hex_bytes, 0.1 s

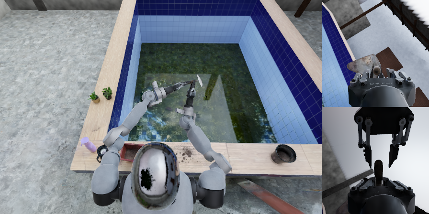R 223 880 818, 18 -55 81, 19 -79 -58, 19. L 184 876 804, 91 -6 42, 16 -86 -48, 44. Camera 1330, 0 83 56, 100 1 0

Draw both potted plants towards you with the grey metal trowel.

800800800800800800FF38027FE8228008008009AF
